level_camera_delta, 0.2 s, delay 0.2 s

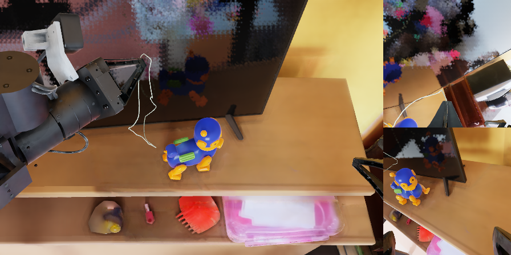R 311 508 241, -65 43 63, 76 32 57, 85. L -61 404 320, 65 18 74, 56 -77 -30, 0. Camera 721, 4 87 48, 100 -4 0

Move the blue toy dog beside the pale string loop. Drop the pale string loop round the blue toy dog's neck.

R500497500501499501501 L500500500500500500499
